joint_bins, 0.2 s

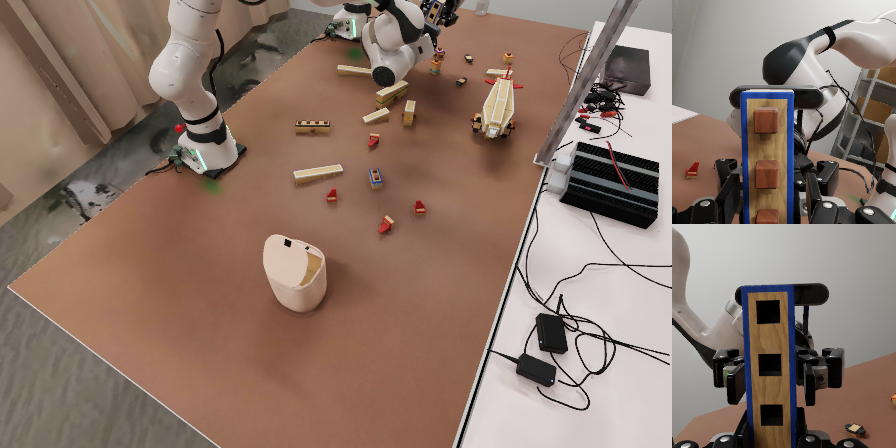R joints 24 31 18 -106 115 122 -129, 473 101 285, 0 100 0, 95 0 -30, 32. L joints -39 15 21 -130 -107 96 126, 479 111 310, 0 -100 2, -95 0 31, 50. Camera 861 -1146 848, -33 52 -78, 87 50 -3

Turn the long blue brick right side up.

128 128 128 128 128 128 128 0 127 128 129 128 128 128 128 143
